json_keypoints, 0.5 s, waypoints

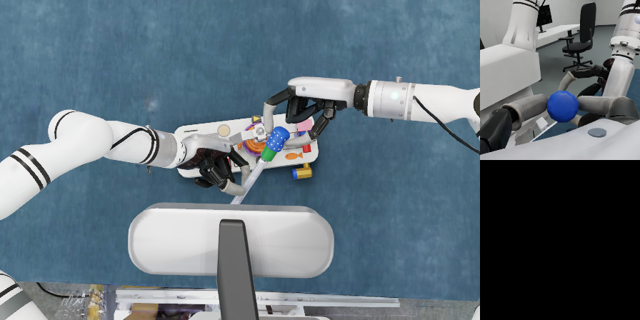R 362 -23 320, -76 65 -8, 65 74 -18, 28, tips -1 94 124, -16 120 151, -14 79 81, -30 80 71, -46 83 61. L 280 34 252, -59 -80 2, 45 -35 -82, 13, tips -2 94 118, 21 109 144, 18 80 82, 34 81 71, 54 79 71. Camera 199 41 1120, 15 0 -99, 1 -100 0
{"right": {"points": [452.2, -101.1, 329.2, 346.0, -40.5, 324.0, 377.2, -5.4, 315.5], "thumb": [-1.2, 94.4, 123.8], "index": [-16.0, 119.6, 151.4], "middle": [-13.9, 79.2, 80.8], "ring": [-30.3, 79.7, 70.6], "little": [-45.9, 83.1, 61.0]}, "left": {"points": [351.6, 130.2, 250.0, 287.5, 28.0, 239.0, 272.9, 39.5, 265.9], "thumb": [-1.5, 93.8, 118.3], "index": [20.5, 108.9, 143.7], "middle": [18.0, 79.6, 81.5], "ring": [33.5, 80.8, 70.6], "little": [54.3, 79.0, 70.8]}}

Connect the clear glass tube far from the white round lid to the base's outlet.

{"right": {"points": [442.9, -94.2, 321.6, 345.5, -23.8, 314.0, 358.5, -9.0, 310.4], "thumb": [-1.3, 93.9, 124.7], "index": [-16.1, 118.6, 151.1], "little": [-45.9, 83.1, 61.1]}, "left": {"points": [352.0, 130.3, 250.1, 285.2, 30.3, 244.3, 276.3, 37.3, 260.7], "thumb": [-1.5, 93.6, 118.5]}}
